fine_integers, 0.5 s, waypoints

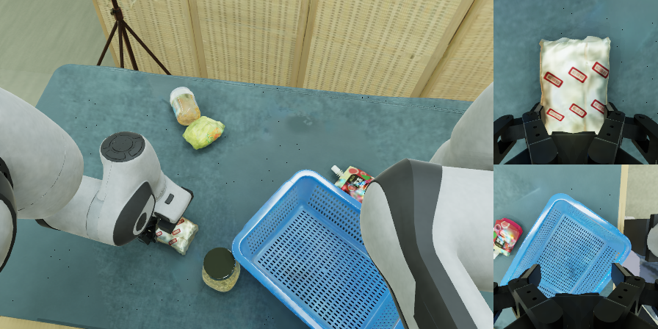R 328 -254 310, 0 -3 -100, -100 -1 0, 85. L 409 202 21, 0 0 -100, -95 30 0, 61. Camera 100 -41 857, 51 7 -86, 14 -99 0
32841,-25411,30988,22228,-21917,248,8495,40890,20239,2063,18553,-25328,-31,6059

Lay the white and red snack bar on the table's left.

32841,-25411,30988,22228,-21917,248,8495,40894,20208,4815,18551,-25330,-41,2066
